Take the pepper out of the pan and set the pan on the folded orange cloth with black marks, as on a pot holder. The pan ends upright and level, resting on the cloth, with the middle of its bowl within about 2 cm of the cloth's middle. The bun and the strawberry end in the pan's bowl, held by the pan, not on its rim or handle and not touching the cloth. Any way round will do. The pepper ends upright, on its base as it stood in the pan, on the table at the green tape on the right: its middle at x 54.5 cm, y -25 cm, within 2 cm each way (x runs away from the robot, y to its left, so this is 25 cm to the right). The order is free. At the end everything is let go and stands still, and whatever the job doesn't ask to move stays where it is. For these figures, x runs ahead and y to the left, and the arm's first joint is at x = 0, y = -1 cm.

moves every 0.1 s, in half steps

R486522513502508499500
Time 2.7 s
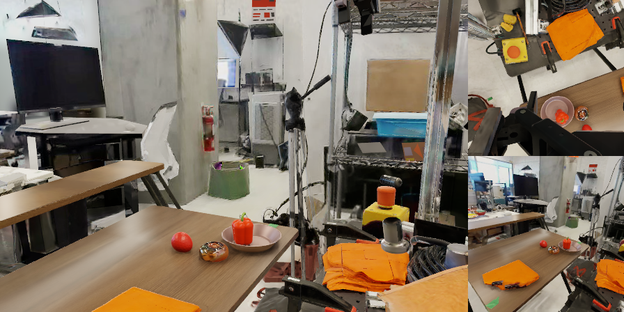C511 R558486455502597477432485428088e634411379

R473544523504514499500
R459566536507520498500
R451580542507520498500
R448584544507520498500
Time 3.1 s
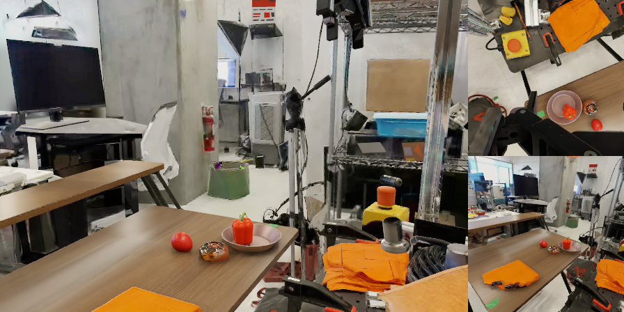C511 R554494459502598480427487433088e630410382

R446582543506520500500
R444580543506520500500
R443578542506520502500
R456554529504516501500
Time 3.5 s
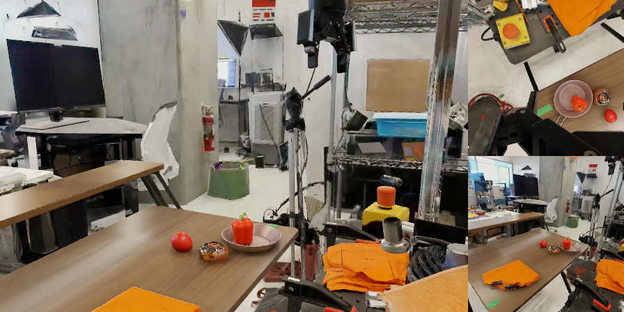C511 R547506465501598482421490439088e622409388

R456556529504516501500
R453558533504516501500
R446566539506518502500
R456552531504514501500
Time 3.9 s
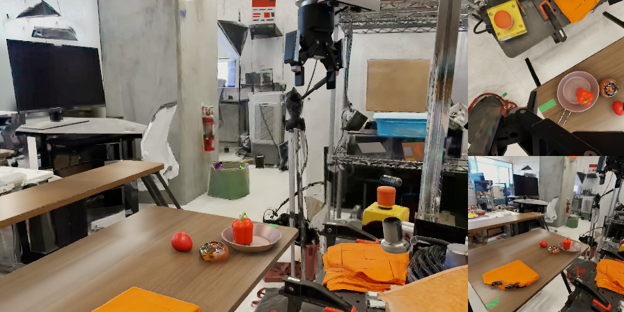C511 R542515469500599484418491444088e616409393

R453556533504514499500
R450558538506516500500
R442564544506518500500
R450548536504514501500
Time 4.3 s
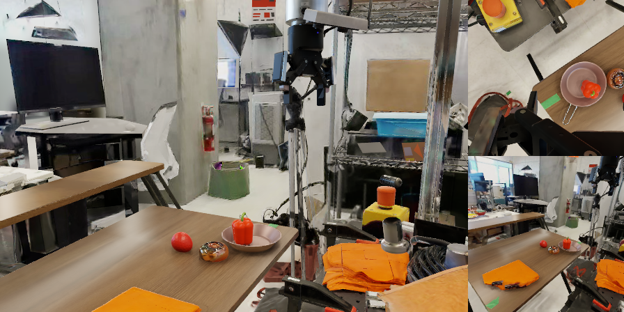C511 R537524473500599486414493449088e609410397

R448552537504514501500
R444556543506516502500
R437564547506518500500
R448550537504514499500
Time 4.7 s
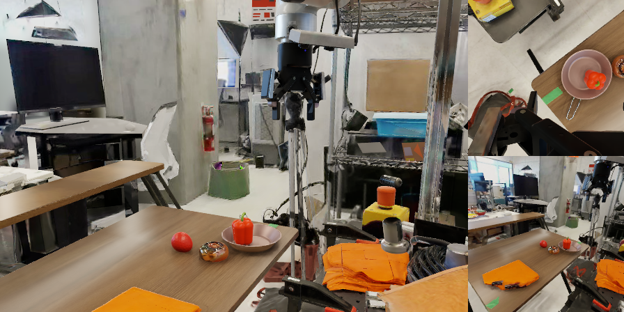C511 R532533478500599488411495455088e601412403

R446556539504514499500
R443560542506516502500
R437566547506518502500
R450552538504514501500
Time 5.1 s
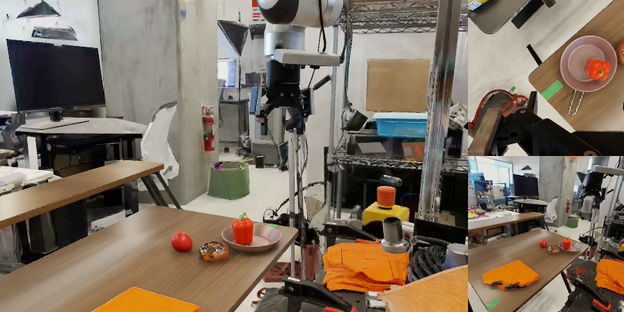C511 R527542482500600490408496461088e593415408

R447556539504514499500
R444560543506516500500
R437568547506518502500
R448554537504514501500
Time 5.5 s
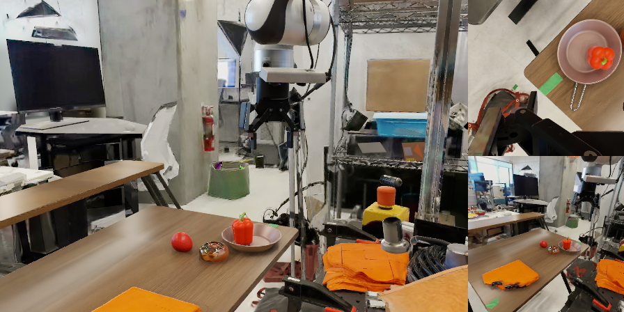C511 R522550487500600492406497466088e585420413

R447560539504516501500
R447566541506516502500
R442574544508518502500
R451558534506514502500
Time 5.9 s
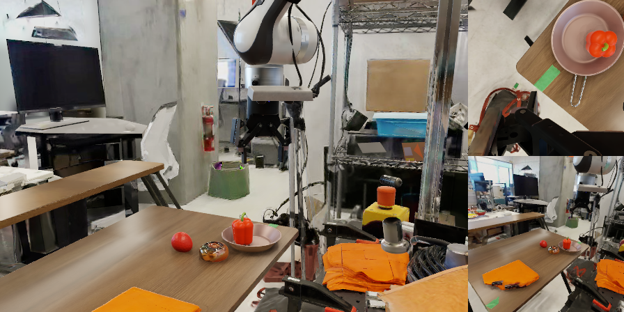C511 R517560491500600494404498473088e578426418

R453564533506514500500
R455566533506516500500
R456566531506516502500
R459562528506514502500
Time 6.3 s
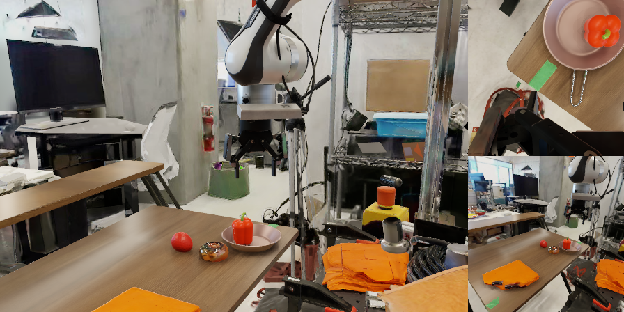C511 R513569494501600496402500479088e571432421

R466556524506514502500
R472546519504512501500
R475538516504512501500
R477530514503510503500
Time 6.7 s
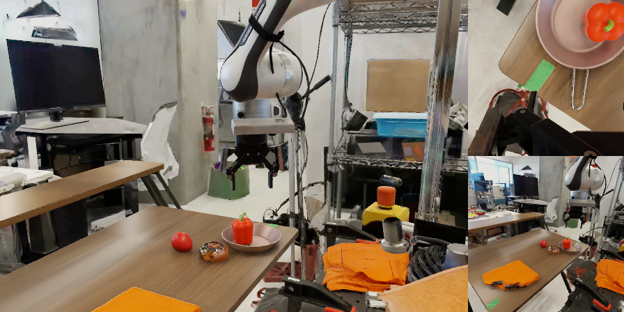C511 R511576496502600498401501483088e567437424

R478524512503508503500
R480522511503508503500
R481520509503508503500
R481520509505508504500
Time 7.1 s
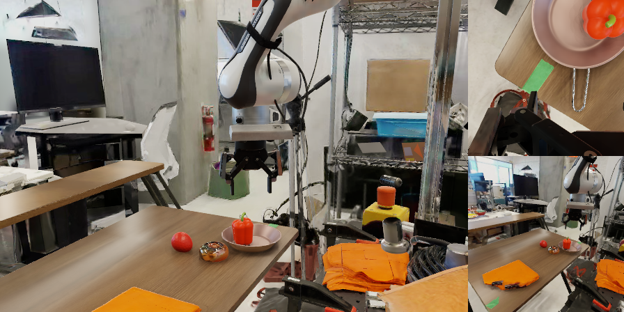C511 R511579497501600498401501486088e566439425

R481518509503508503500
R481514507503506503500
R483508508
R483504508
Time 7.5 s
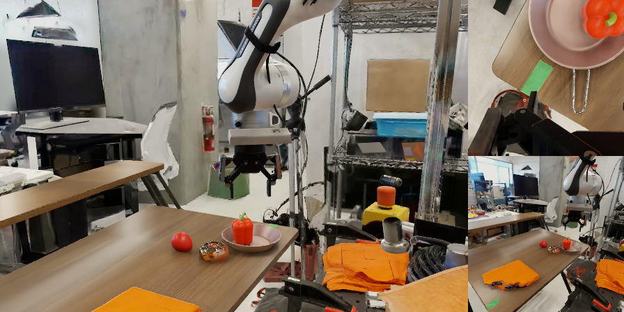C511 R511581497501600499401501487088e565440425

R483502508
R484502506
R488502505
R490502506
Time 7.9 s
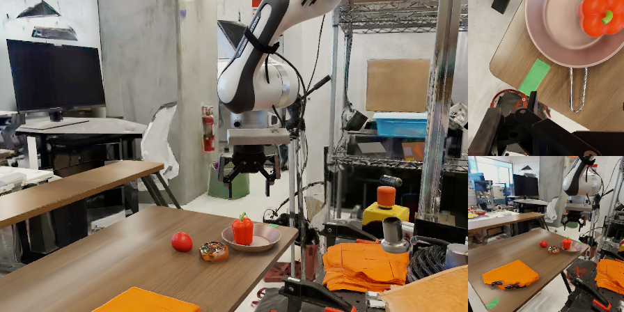C511 R510581497501600499401501488088e564440425

R491502504
R491502504
R493502504
R493502504
R493502504
R493502504
R493502504
R493502504
R495502503
R497502503
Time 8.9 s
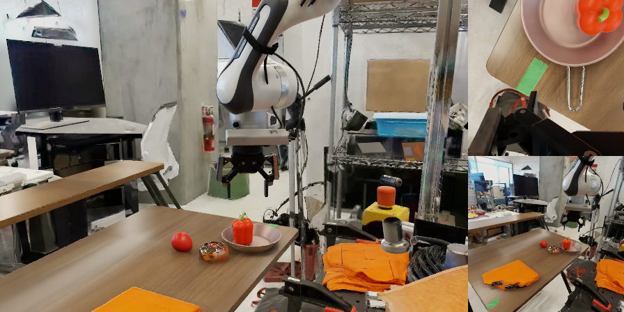C511 R509581497500600500401500489088e564441425

hold
hold
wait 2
R498522501500498500476
R494546500500496500476
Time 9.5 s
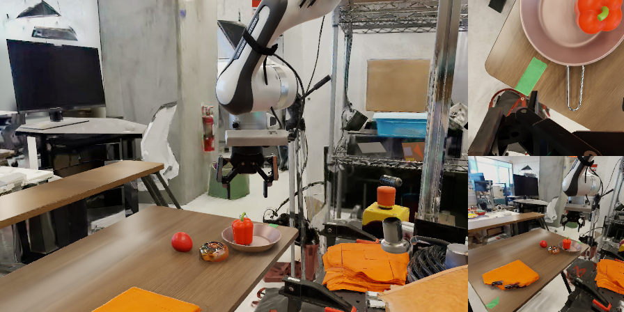C511 R509582498500600500401500489082e563442425

R491564502500494500464
R489572501500492500473
R489564501500492500483
R491552504499492502492
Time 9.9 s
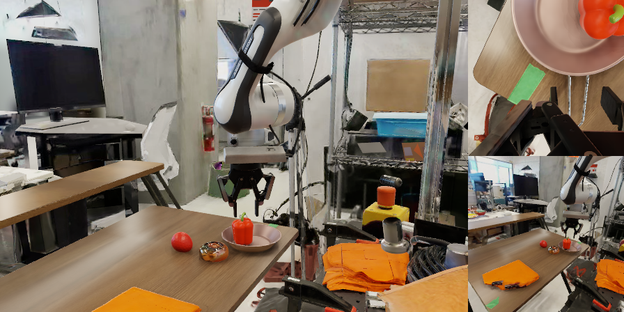C511 R508592497501600501401501488050e560447427

R493536504499494502500
R495526505
R495516505
R495512503497496503500
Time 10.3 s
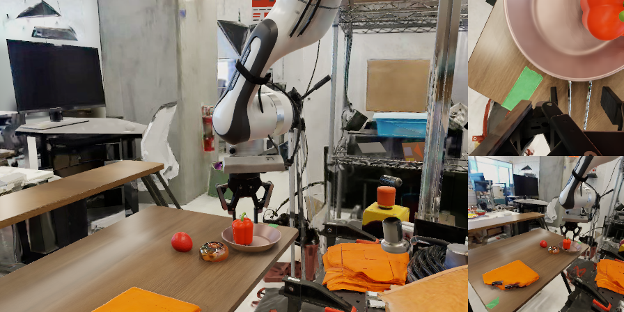C511 R507596498501600501401502487050e558451428

R495506503497496503460
R498504501497496503460
R498502501497494503460
R500502500497494503462
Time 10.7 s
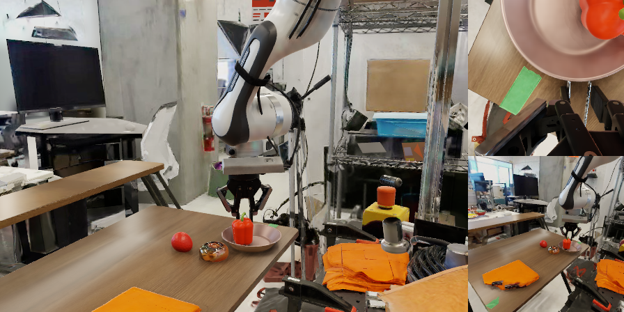C511 R507597498501600501401502487026e558451429

R500502500497496503472
R500502500497496503477
R500486500498496501477
R500468500498496501477
R494440490498496501490
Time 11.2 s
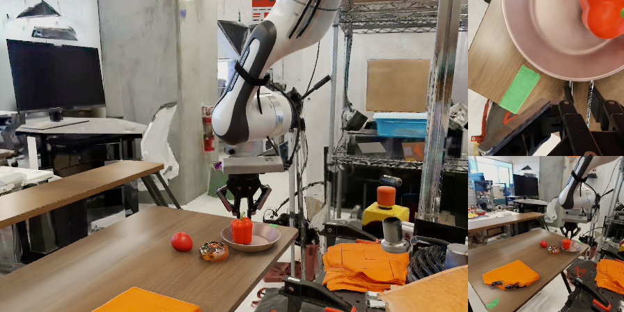C511 R506596498501600502401501487023e558451428

R493412479498496501490
R483396450496496501490
R478392421494496498490
R492418423495496496490
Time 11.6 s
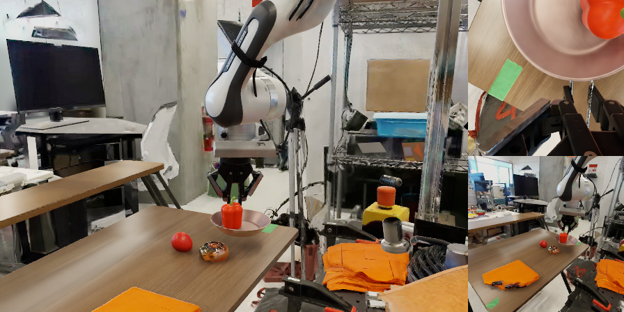C511 R499585495497600502401498486023e560445425

R510446441495498495490
R529470462496498493490
R539482480496498491490
R539484486496498491490
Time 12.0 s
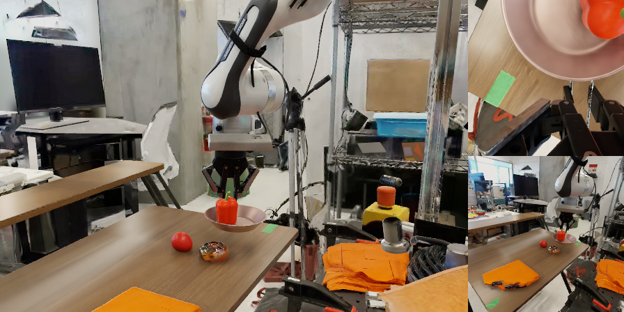C511 R498582491497600502401497486023e560442422

R533482486496498493490
R529482485496498493490
R527482485496498493490
R527482485496498493490
R525482484498498493490
R525482486498498493490
R525482486498498493490
R525482486498498493490
R525482486498498493490
R525482486498498493490
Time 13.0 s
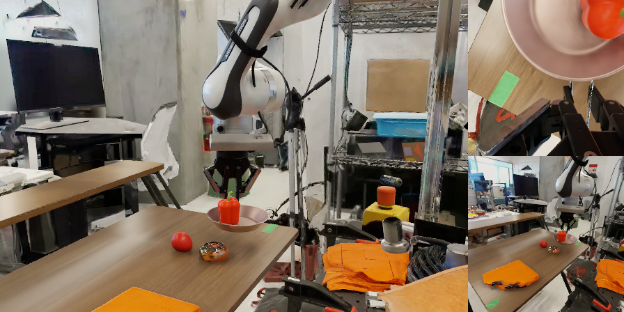C511 R499582491499600501401499486023e561442422

R523482486497498495490
R518484488
R511488491
R508494494
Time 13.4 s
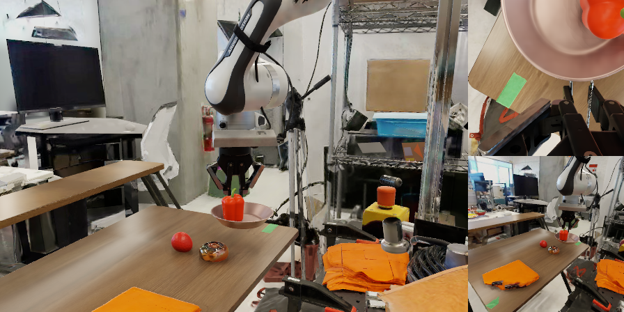C511 R501580490500600500401500486023e562440421

R505498497
R503498497
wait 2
R487498473
R471498448
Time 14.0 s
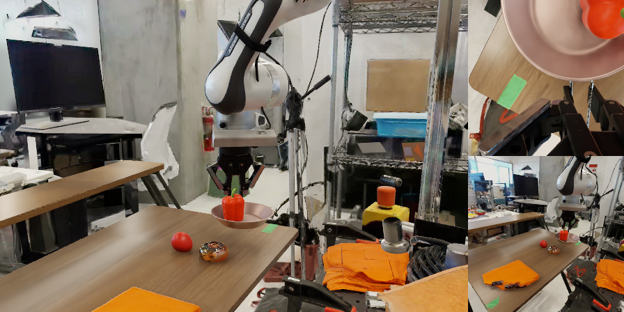C511 R501580488500600500401500486023e562439420

R464498436
R456498426
R453498423
R453498423
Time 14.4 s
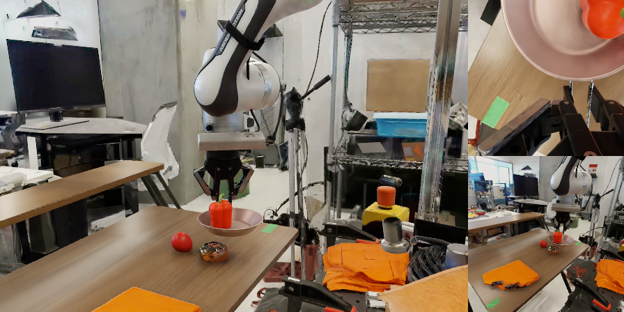C511 R494580477501600500401501485023e559439415

R452498420
R452500420
R450500419
R449500421
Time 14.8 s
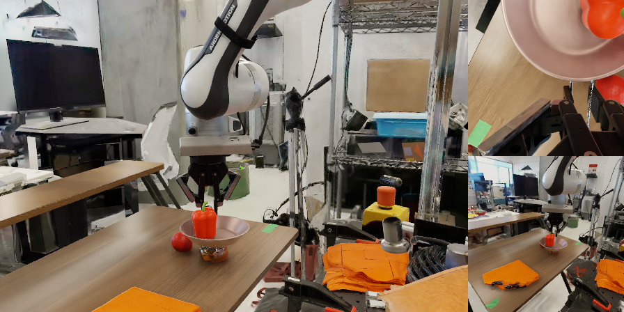C511 R486580464501600500401501485023e557438410

R449500421
R447500421
R447500421
R445500420
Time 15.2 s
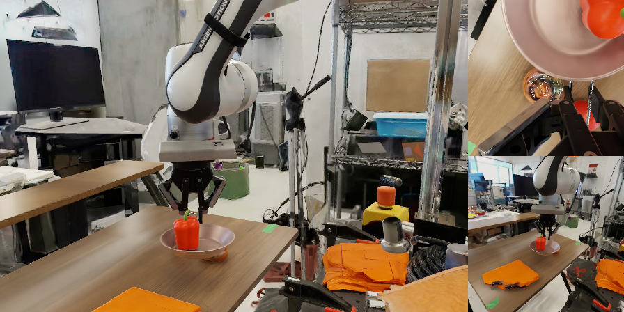C511 R479580451501600500401501485023e555438404

R444502420
R439502421
R437502422
R434504423
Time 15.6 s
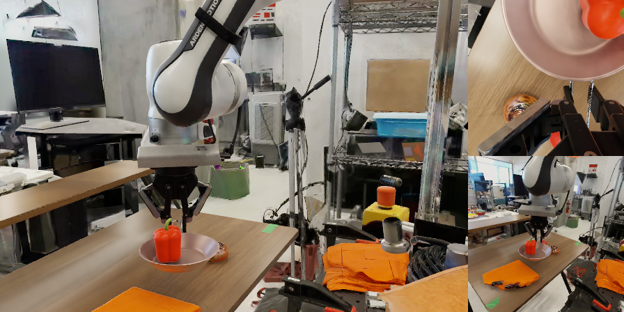C511 R473579438501600501401501485023e554438399

R448506448
R446516449
R442524448
R438530445
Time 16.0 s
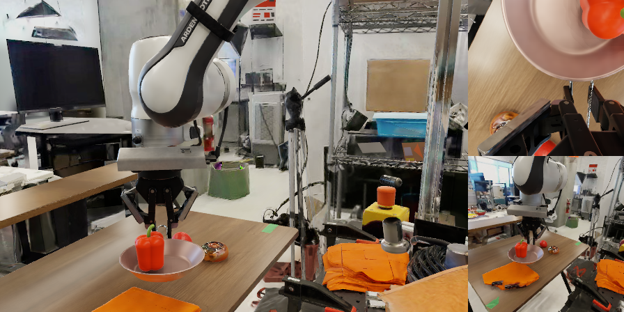C511 R468578430500600501401500485023e553438395

R429544441
R425556442499500502490
R438550462
R444558476
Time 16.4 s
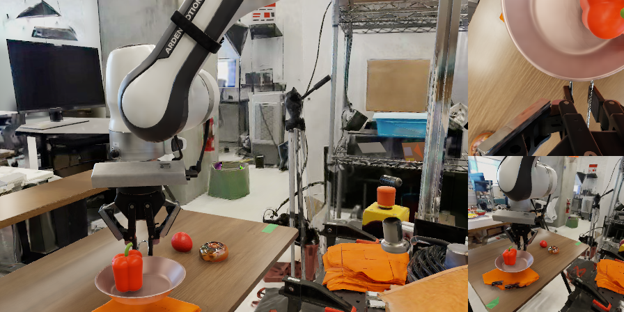C511 R461582421500600501401500485023e549443392

R447562489
R453562497
R459560499
R465550499
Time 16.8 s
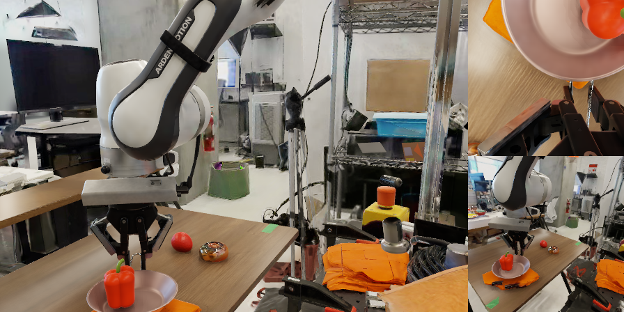C511 R458589420501600501401501485023e545448391

R469542498
R471532498498500506490
R471524498498500508490
R471520498498500508526
